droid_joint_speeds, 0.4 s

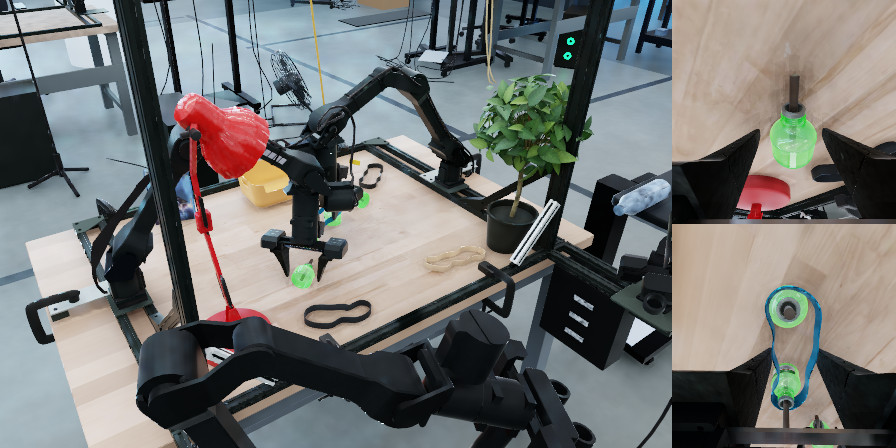R joints -2 126 99 -63 0 151, 13 -43 55, 0 0 -100, -89 -45 0, 48. L joints -16 124 88 -60 12 -56, -141 116 26, -16 17 -97, -76 -65 1, 70. Camera -1011 598 784, 71 -46 -53, -55 -83 -1

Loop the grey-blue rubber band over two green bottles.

[0.00, 0.01, 0.02, -0.02, 0.00, 0.01, 0.15, 0.00, 0.00, -0.01, 0.02, 0.00, 0.01, 0.54]
